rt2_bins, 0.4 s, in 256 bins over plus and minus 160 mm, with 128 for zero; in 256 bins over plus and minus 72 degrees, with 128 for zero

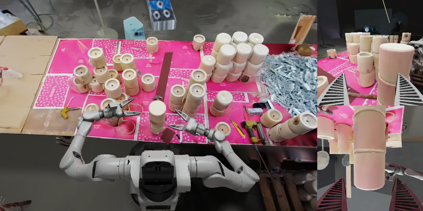R 401 -111 336, 46 89 -4, -89 46 0, 118. L 500 152 340, 36 -90 -24, -93 -38 0, 119. Camera -133 3 1525, 47 -1 -88, -2 -100 0

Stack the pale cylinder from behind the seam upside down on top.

1 128 128 128 128 128 128 0 128 128 128 128 128 128 0
